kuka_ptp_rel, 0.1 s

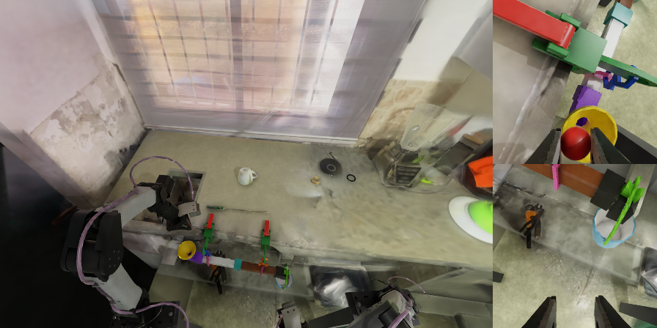R joints 113 130 62 -33 42 104, -18 -74 -56, 67 14 -73, 23 -97 3, 23. L joints -8 102 64 -55 27 67, 283 280 73, -10 -44 -89, -95 -23 22, 16. Camera -79 64 875, 64 -3 -77, -4 -100 0

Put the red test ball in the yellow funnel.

R: GRIP(23.3)
L: PTP_REL {A1 2.81, A2 0.56, A3 -6.50, A4 6.90, A5 2.07, A6 4.84}
L: GRIP(1.2)
